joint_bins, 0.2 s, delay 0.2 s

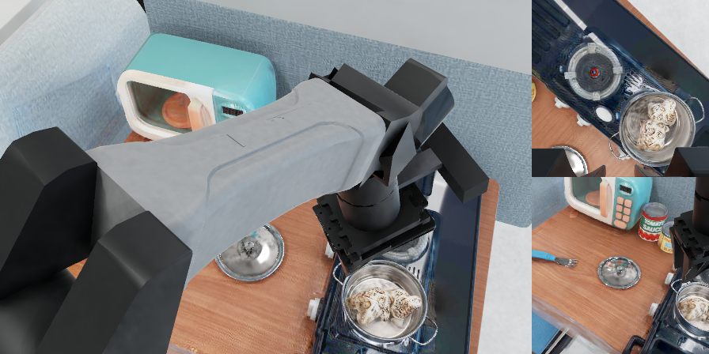R joints -23 98 75 -53 7 23, 300 -131 123, 18 -21 -96, -74 -68 1, 31. Camera 16 -144 649, 55 21 -81, 35 -94 0

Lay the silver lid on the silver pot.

142 133 124 134 126 127 103
